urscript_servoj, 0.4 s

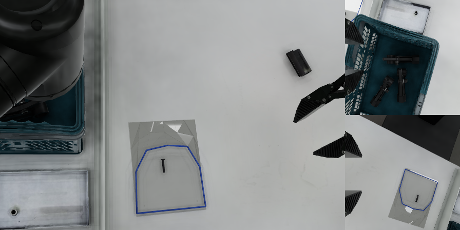R joints -69 -50 76 -93 -3 16 82, 441 -197 220, -20 25 -95, 91 40 -9, 52. L joints -75 35 -75 -83 165 -62 90, 541 224 265, -1 -4 -100, 96 27 -2, 41. Camera 295 193 846, 26 -25 -93, -6 -97 24
servoj([-1.1971, -0.8704, 1.3254, -1.6193, -0.0603, 0.2773, 1.4316]) # right
rq_move(129) # right
servoj([-1.3147, 0.6068, -1.3072, -1.4512, 2.8777, -1.0776, 1.5661]) # left
rq_move(158) # left

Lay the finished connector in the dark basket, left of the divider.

servoj([-1.3261, 0.6089, -1.3172, -1.4557, 2.8839, -1.0812, 1.5664]) # left
rq_move(157) # left
